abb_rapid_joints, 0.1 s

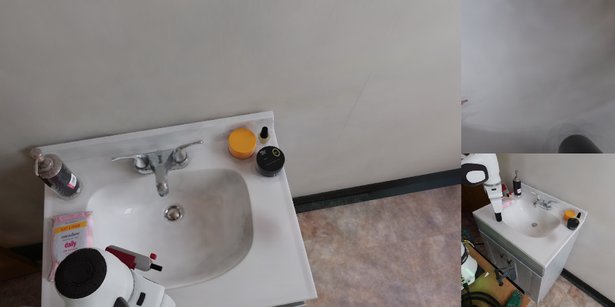R joints -26 -32 51 -169 40 142 62, 307 83 72, 0 1 -100, -50 -86 -1, 34. Camera 169 -103 949, 44 -9 -89, -22 -98 0
MoveAbsJ [-26.4,-31.6,50.8,-168.5,40.2,141.9,62.2], vmax, fine, tool0;
g_MoveTo 33.9;

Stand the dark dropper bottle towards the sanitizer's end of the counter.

MoveAbsJ [-29.9,-26.5,54.1,-169.0,39.7,147.8,64.4], vmax, fine, tool0;
g_MoveTo 0.0;
